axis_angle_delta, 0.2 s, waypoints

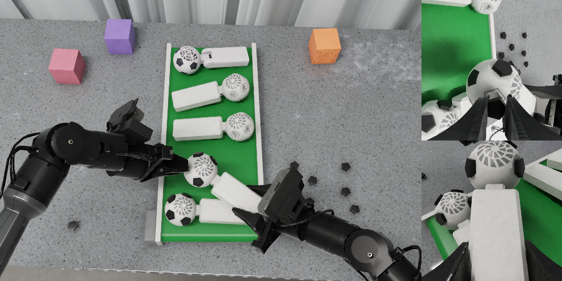R 214 -53 133, 43 75 -50, 85 -53 -6, 44. L 261 72 182, 16 -75 -64, -6 -66 75, 18. Camera -1 0 850, 42 2 -91, 3 -100 -1

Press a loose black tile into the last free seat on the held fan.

right position: 0.0 0.0 0.0; gripper: 0.0
left position: 0.2 -0.1 -0.2; rotation: -0.32 0.92 0.23 0.3; gripper: 1.3
